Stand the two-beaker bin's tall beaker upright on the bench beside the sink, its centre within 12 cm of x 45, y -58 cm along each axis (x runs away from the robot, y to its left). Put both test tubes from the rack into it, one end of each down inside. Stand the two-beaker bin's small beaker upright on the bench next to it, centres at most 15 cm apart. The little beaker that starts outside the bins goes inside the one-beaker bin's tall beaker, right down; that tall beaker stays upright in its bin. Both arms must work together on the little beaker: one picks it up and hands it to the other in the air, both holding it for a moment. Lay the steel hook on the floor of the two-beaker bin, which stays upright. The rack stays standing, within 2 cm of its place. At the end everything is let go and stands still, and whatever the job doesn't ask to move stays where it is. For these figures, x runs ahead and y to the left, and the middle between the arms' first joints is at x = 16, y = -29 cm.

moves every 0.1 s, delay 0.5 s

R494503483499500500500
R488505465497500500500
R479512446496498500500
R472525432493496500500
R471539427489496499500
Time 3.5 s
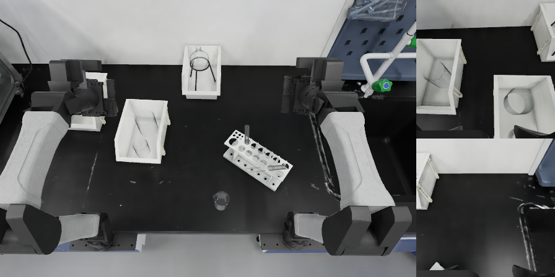C560 R571657369503567574600498498074 L419658370502572570600498499073

R473545427488497498500
R477545435488499498500
R482543441489500497500
R487541450490502497500
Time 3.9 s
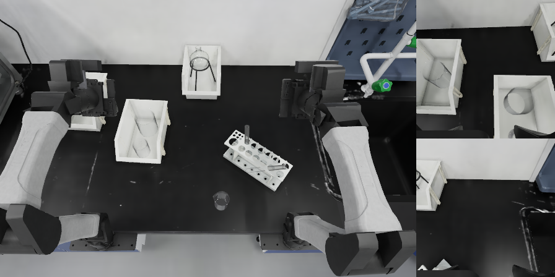C560 R566653361500561579600498501074 L419658370502572570600498499073

R490540456491503496500
R493539461492503495500
R495538465493504494500
R496539468493504493500
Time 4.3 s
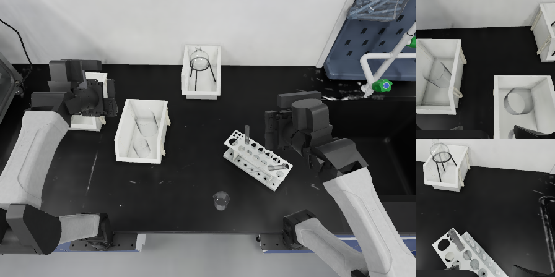C560 R553658342490561578599499513074 L419658370502572570600498499073

R496540470494504491500
R496539471496504491500
R495536471498504493500
R494536471498504493500
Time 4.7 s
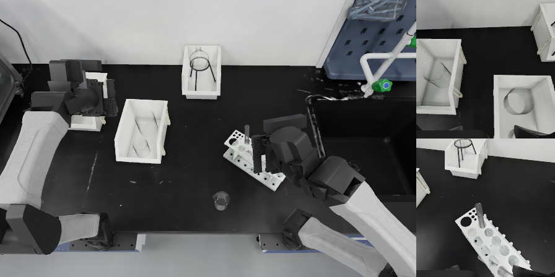C560 R544664329482563576598501522074 L419658370502572570600498499073

R492536470499503494500
R488538467500501496500
R483539463500500497500
R481538463500499498500
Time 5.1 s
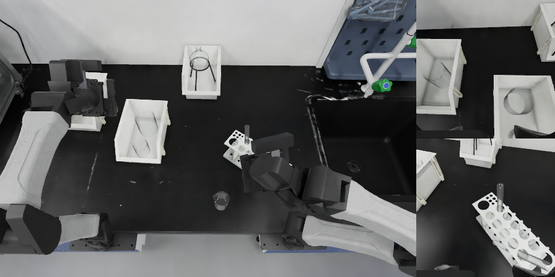C560 R536670319477564573596503528074 L419658370502572570600498499073

R479535465500499500500
R491528477500499498500
R499520486501499496500
R505514496502500496500
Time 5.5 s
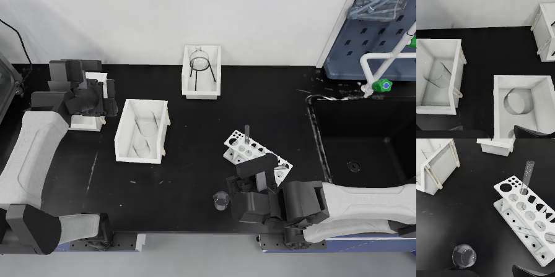C560 R527677307471566570593504536074 L419658370502572570600498499073

R507513500503500495500
R508512502503501495500
R508512503503501495500
R508512503503501495500
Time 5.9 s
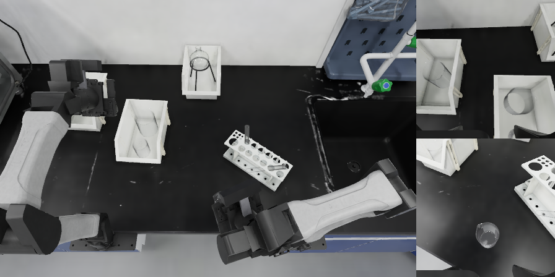C560 R520685296467567566591504541074 L419658370502572570600498499073

R508512504503501494500
R508510503503501495500
R506507503502500496500
R505503502
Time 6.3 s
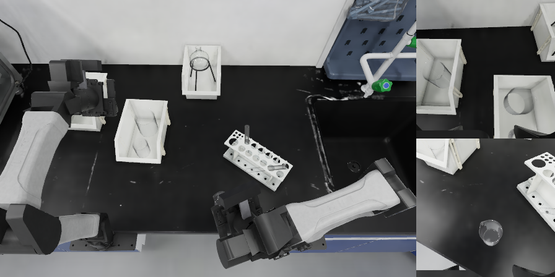C560 R519685295466567566591505542074 L419658370502572570600498499073

R504501502
R503500501
R502500501
hold
